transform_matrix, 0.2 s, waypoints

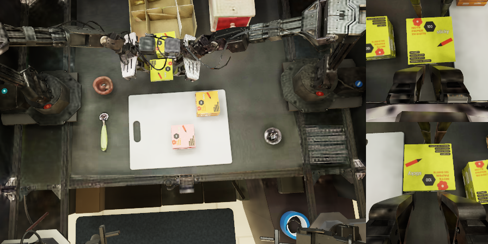R 65 20 81, -4 58 -81, 100 -1 -5, 31. L 76 117 78, -9 -52 -85, -100 4 7, 4. Camera -312 13 1002, 20 -1 -98, -5 -100 0
right matrix: 0.035 0.999 -0.040 0.065 0.811 -0.005 0.584 0.020 0.583 -0.053 -0.810 0.081; gripper: 0.031
left matrix: 0.001 -0.996 -0.086 0.076 -0.851 0.044 -0.523 0.117 0.524 0.074 -0.848 0.078; gripper: 0.004

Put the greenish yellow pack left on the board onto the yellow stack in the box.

right matrix: -0.014 1.000 -0.020 0.116 0.800 0.023 0.600 0.022 0.600 -0.008 -0.800 0.095; gripper: 0.032
left matrix: 0.008 -1.000 -0.017 0.127 -0.823 0.003 -0.567 0.098 0.567 0.019 -0.823 0.096; gripper: 0.003
